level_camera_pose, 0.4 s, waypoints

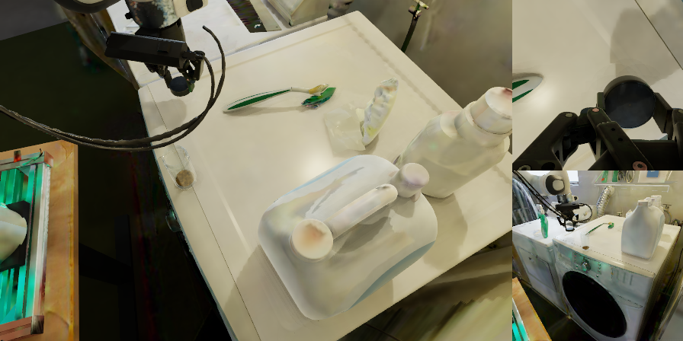R -173 485 467, 0 100 -3, -97 1 24, 49. Camera 542, 0 89 45, 100 0 0
R457621367500600497403501524049

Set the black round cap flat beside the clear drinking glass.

R464621339500600500403500523009
